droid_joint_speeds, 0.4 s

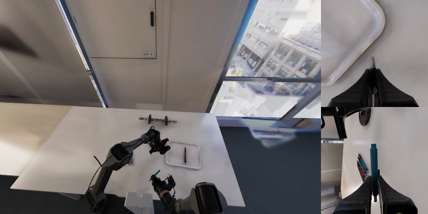R joints 97 99 -25 73 -53 63, 136 7 80, 71 51 -48, -32 -37 -87, 9. L joints -40 126 -96 -17 57 111, 333 -30 45, -3 -22 -98, -63 76 -15, 9. Camera -100 -42 952, 71 4 -71, 6 -100 1

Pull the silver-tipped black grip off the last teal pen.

[0.00, 0.00, 0.00, 0.00, 0.00, 0.00, 1.00, 0.09, 0.07, -0.06, -0.01, 0.01, 0.09, 1.00]
